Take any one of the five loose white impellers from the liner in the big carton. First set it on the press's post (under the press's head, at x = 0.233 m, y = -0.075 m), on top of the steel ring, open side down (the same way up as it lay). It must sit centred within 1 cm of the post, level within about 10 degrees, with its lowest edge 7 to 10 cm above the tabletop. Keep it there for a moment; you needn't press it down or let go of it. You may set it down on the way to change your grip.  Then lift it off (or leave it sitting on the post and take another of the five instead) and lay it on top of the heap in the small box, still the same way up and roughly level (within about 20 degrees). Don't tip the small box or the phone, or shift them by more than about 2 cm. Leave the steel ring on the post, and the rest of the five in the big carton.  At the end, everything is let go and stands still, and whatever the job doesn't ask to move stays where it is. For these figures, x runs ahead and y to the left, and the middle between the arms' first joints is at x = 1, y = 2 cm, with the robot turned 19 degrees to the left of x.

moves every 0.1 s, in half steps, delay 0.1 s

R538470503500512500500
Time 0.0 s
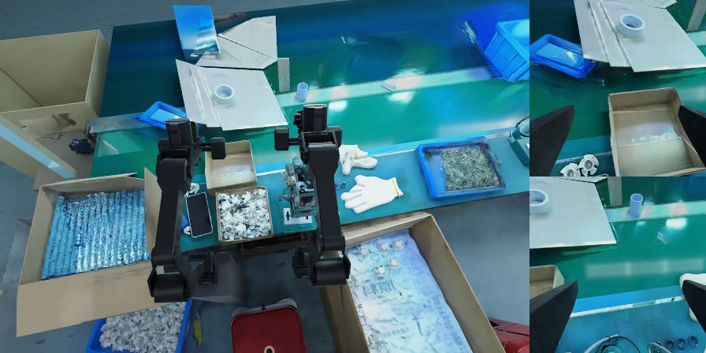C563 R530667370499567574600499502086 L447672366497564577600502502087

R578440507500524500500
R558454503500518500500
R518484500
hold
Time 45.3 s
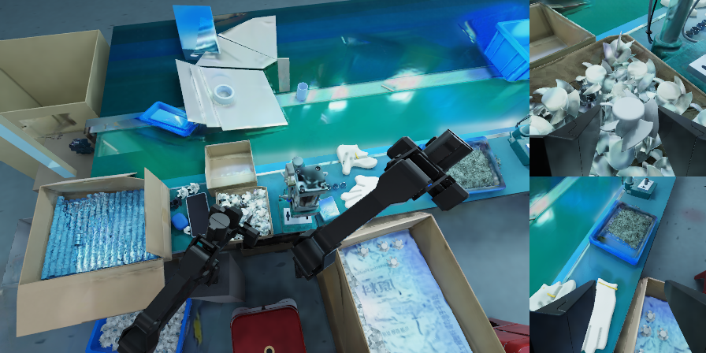C563 R606649325565564541553501415056 L483722324548552571583499445040

L498512500
L500508500
L500508500
L498510500
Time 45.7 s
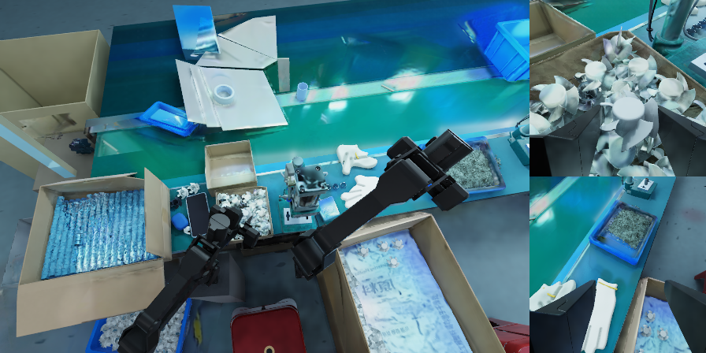C563 R606649325565564541553501415056 L483723324548552571583499445040

L498510500
L500500500
L500500500
hold
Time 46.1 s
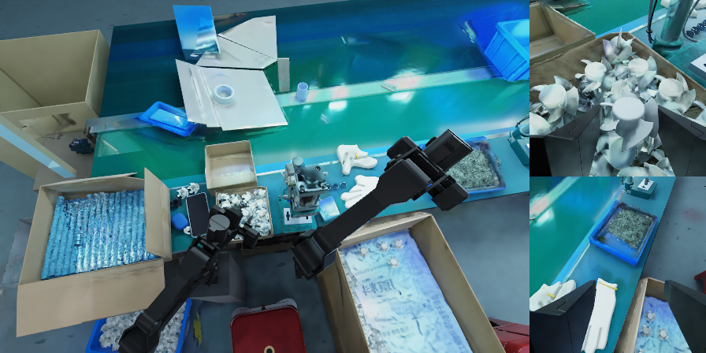C563 R606649325565564541553501415056 L483723324548550572583499445040

hold
hold
L500502500500500500516
L500500500500500500516
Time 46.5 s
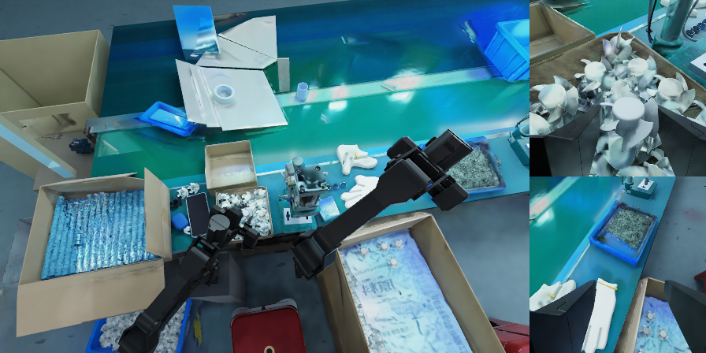C563 R606649325565564541553501415056 L483723324548550572583499445046

L500500500500500500509
hold
hold
hold
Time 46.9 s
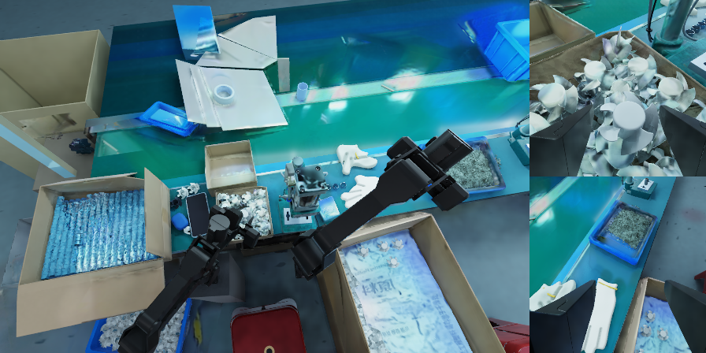C563 R606649325565564541553501415056 L483723324548551571583499445054

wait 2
L500462500
L500424500
L486398481
L471396459
L479438468
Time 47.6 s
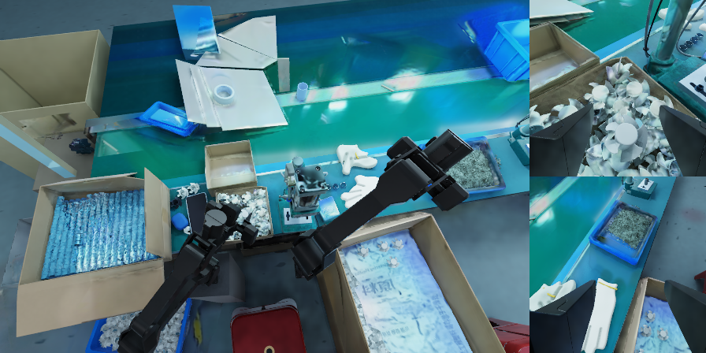C563 R606649325565564541553501415056 L480707321547553571584499445054

L493478487
hold
hold
hold
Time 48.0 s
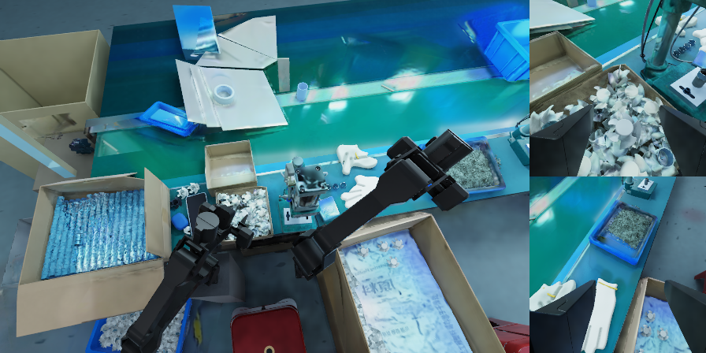C563 R606649325565564541553501415056 L479703319548551572584499445054

hold
hold
hold
hold
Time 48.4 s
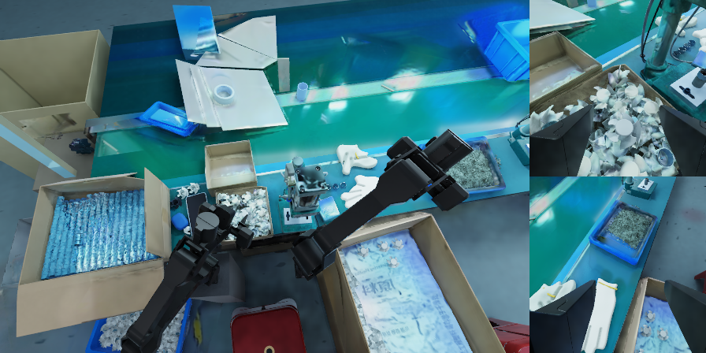C563 R606649325565564541553501415056 L479703319548551572583499445054

hold
hold
hold
hold
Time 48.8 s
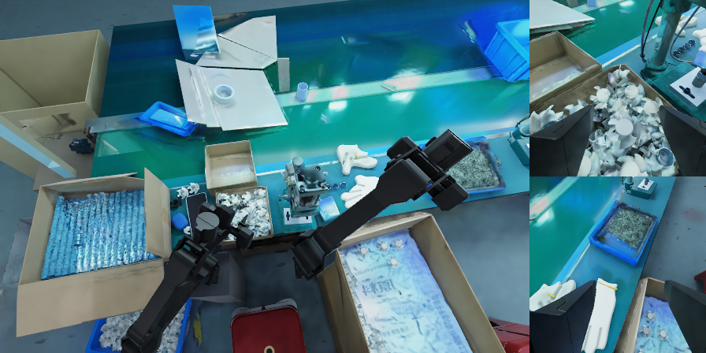C563 R606649325565564541553501415056 L479703319548551572583499445054

hold
hold
hold
